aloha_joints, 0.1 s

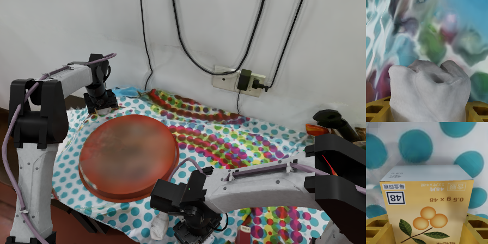R joints 70 102 57 -47 0 27, 93 -40 20, -1 -2 -100, 69 -73 1, 45. L joints -3 141 117 -49 -7 -22, 545 305 23, 30 12 -95, 34 -94 -1, 50. Camera -97 -6 674, 66 1 -75, 1 -100 0
[-0.047, 2.465, 2.046, -0.857, -0.121, -0.380, 0.53, 1.230, 1.777, 0.999, -0.817, 0.003, 0.478, 0.48]

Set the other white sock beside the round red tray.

[-0.048, 2.464, 2.053, -0.861, -0.120, -0.381, 0.49, 1.224, 1.770, 0.991, -0.811, -0.003, 0.468, 0.44]
